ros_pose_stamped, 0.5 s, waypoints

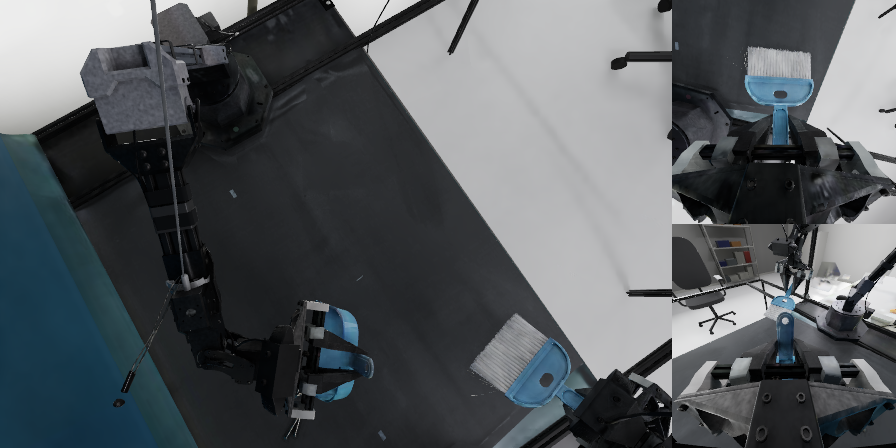R 31 107 198, -75 61 -24, 63 77 0, 22. L -216 338 153, 0 -27 -96, -95 -30 8, 24. Camera 11 9 792, -10 -15 -98, -85 53 0
right_pose: {position: {x: 0.0314, y: 0.1070, z: 0.1980}, orientation: {x: -0.266, y: -0.742, z: -0.206, w: 0.580}}
right_gripper: {position: 0.0222}
left_pose: {position: {x: -0.2158, y: 0.3376, z: 0.1534}, orientation: {x: 0.801, y: -0.583, z: 0.081, w: 0.107}}
left_gripper: {position: 0.0235}

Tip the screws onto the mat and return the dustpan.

right_pose: {position: {x: 0.0272, y: 0.1030, z: 0.1944}, orientation: {x: -0.263, y: -0.743, z: -0.200, w: 0.582}}
right_gripper: {position: 0.0000}
left_pose: {position: {x: -0.2159, y: 0.3376, z: 0.1535}, orientation: {x: 0.801, y: -0.583, z: 0.080, w: 0.108}}
left_gripper: {position: 0.0000}
